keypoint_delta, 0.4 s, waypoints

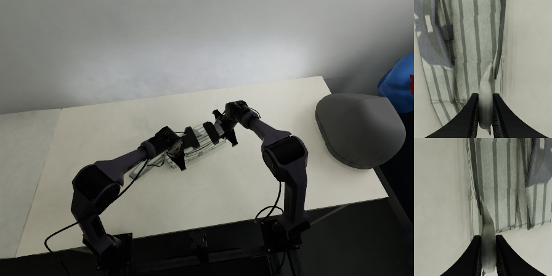R 41 849 522, -23 96 15, -48 -24 84, 12. L -133 855 432, 1 97 25, 43 22 -87, 12. Camera 968, -1 86 51, 100 2 0

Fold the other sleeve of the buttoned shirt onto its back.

R478392489483475587502469566 L462390525479473580497466557
